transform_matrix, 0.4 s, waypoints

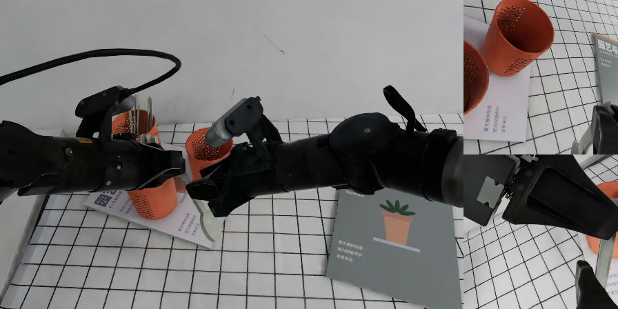R 287 79 208, 26 82 -51, 87 -43 -24, 26. L 308 117 223, 54 -53 -65, -28 -84 46, 2. Camera 2 24 580, 67 3 -74, 0 -100 -4
right matrix: 0.422 0.867 0.263 0.287 0.382 -0.433 0.816 0.079 0.822 -0.245 -0.514 0.208; gripper: 0.026
left matrix: 0.790 -0.285 0.543 0.308 0.063 -0.843 -0.534 0.117 0.610 0.456 -0.648 0.223; gripper: 0.002

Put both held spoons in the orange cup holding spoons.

right matrix: 0.556 0.773 0.306 0.295 0.424 -0.580 0.695 -0.031 0.715 -0.257 -0.650 0.231; gripper: 0.027
left matrix: 0.757 -0.291 0.584 0.347 -0.020 -0.905 -0.425 0.143 0.653 0.311 -0.691 0.298; gripper: 0.000
